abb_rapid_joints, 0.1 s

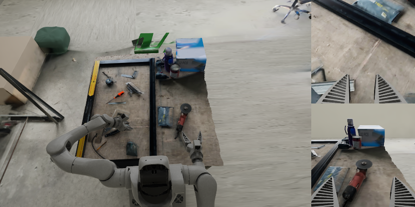R joints -128 4 9 -163 6 -16 5, 337 -274 212, 93 -3 -37, -3 -100 0, 119. L joints -47 79 120 -123 -63 42 -15, 463 203 90, 25 -38 -89, -84 -54 -1, 54. Camera -116 -16 1417, 51 0 -86, -4 -100 -2
T_ROB_R: MoveAbsJ [-128.4,4.4,9.3,-162.9,6.2,-16.2,4.7], vmax, fine, tool0;
T_ROB_R: g_MoveTo 119.0;
T_ROB_L: MoveAbsJ [-47.2,79.5,119.7,-123.3,-63.3,42.0,-15.2], vmax, fine, tool0;
T_ROB_L: g_MoveTo 53.8;

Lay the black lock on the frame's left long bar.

T_ROB_L: MoveAbsJ [-48.6,88.2,122.5,-118.8,-48.0,34.1,-31.8], vmax, fine, tool0;
T_ROB_L: g_MoveTo 51.1;
